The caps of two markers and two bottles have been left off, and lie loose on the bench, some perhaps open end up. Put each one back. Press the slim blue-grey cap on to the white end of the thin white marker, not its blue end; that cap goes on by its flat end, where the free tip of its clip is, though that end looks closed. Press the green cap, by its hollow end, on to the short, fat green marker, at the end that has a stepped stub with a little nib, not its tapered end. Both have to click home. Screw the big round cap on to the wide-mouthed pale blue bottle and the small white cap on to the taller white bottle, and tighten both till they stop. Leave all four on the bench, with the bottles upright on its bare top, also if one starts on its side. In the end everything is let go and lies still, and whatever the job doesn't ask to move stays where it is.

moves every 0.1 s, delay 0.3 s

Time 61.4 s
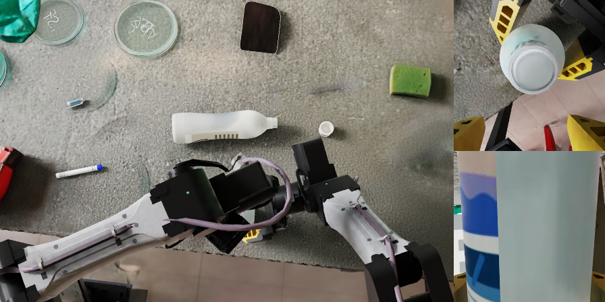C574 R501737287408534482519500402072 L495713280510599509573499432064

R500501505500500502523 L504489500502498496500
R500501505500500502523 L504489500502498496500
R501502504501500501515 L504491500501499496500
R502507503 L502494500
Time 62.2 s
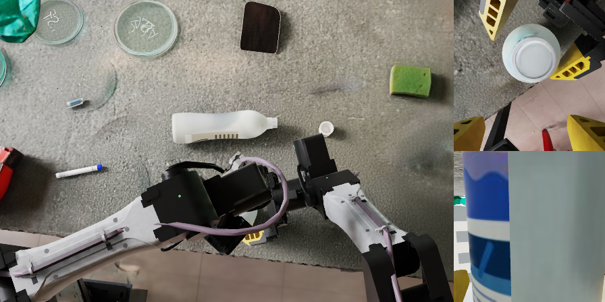C574 R500735288406529481521501402093 L496710280513599511574497433064

R501504501
R501503500
hold
hold
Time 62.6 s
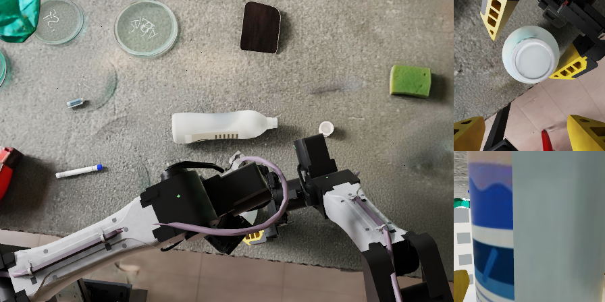C574 R501736288407530481520501402093 L496709280514598511574497433064

hold
hold
R502499500 L489508506500505504500
R504499501 L478514512500509508500
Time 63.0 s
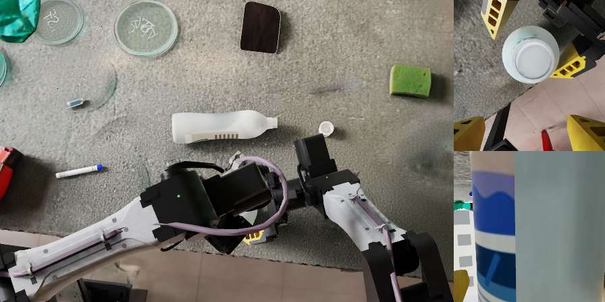C574 R501737288407532482520501402093 L496709280514598511574497433064

R507497503 L459525518498517513500
R508495504 L443533522497523517500
R509494504504499501500 L432536523494526517500
R510494504505499502500 L429536522492528516500
R510494504505499502500 L427536523491527514491
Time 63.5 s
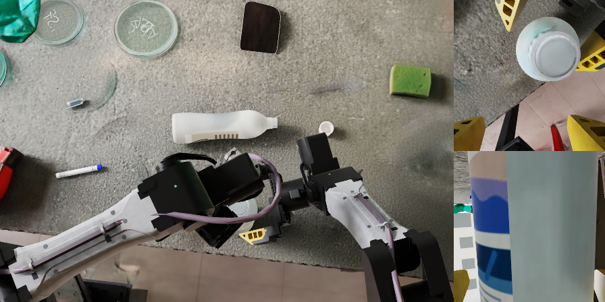C574 R502737288407532481519498402093 L492712283510599510570500429064

R510494504505499502500 L428536524490526512491
R510494504504499502500 L428534525491523510487
R511494504504499502500 L427532525491522508492
R511494504505499502500 L426531525493521508488
